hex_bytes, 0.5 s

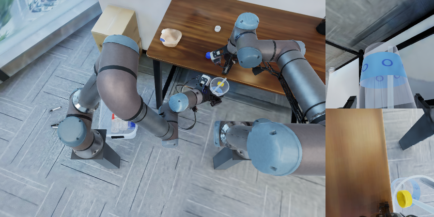R 305 816 581, 0 100 -1, -42 -1 -91, 0. L 279 893 525, 73 47 49, -51 -10 85, 82. Camera 834, -1 91 42, 100 1 0

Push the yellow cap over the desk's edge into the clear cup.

8048027FD800800800FF180080080080080080012B
